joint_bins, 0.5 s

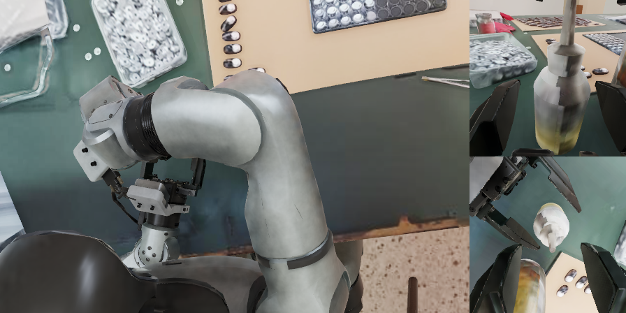R joints -130 -25 92 -4 64 50 50, 210 53 128, -10 14 -99, 90 44 -3, 45. L joints 2 44 -55 -19 -10 -25 40, 209 56 58, 94 -33 -4, -33 -94 1, 63. Camera 131 -218 767, 5 26 -96, -14 -95 -27

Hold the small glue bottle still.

119 127 118 120 141 140 124 141 135 158 127 134 121 93 105 217
